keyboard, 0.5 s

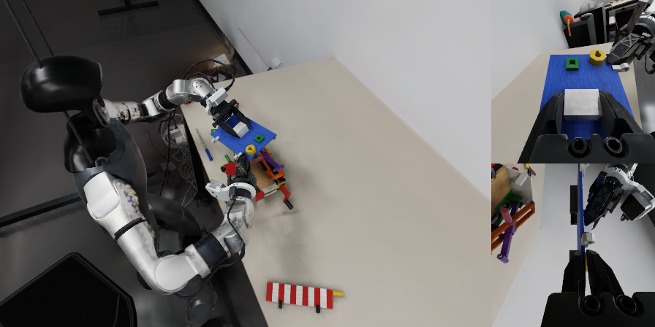R 2 574 497, 6 -4 100, -38 -93 -2, 4. L -9 560 582, 70 29 -65, -71 29 -64, 35. Camera 792, 0 77 64, 100 0 0

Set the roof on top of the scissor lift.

R> x4 L> z16
